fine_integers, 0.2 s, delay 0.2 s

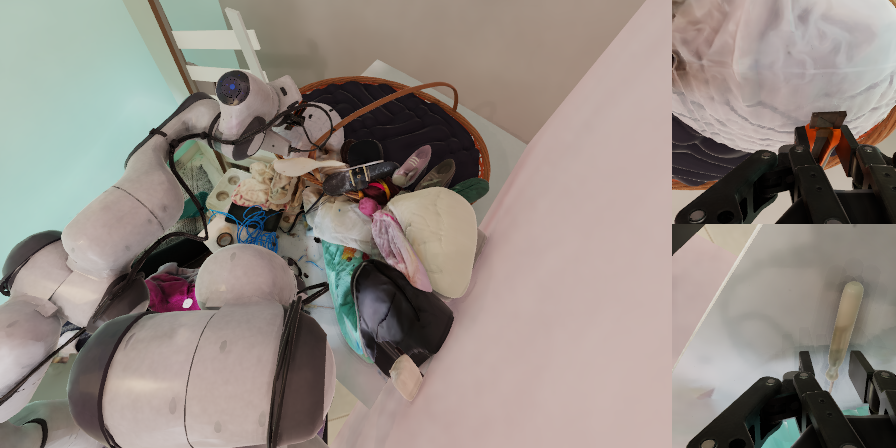R 287 -283 23, -5 -36 -93, 100 -10 -2, 32. L 782 -242 278, 55 -20 -81, 34 94 0, 26. Camera 96 -374 975, 44 0 -90, -1 -100 0
28746,-28343,2349,21303,19382,-4139,3249,78151,-24221,27830,4379,24908,-1377,2586

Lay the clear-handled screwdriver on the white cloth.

29090,-28687,1673,21242,19035,-4185,3200,78160,-24224,27836,4382,24907,-1369,33
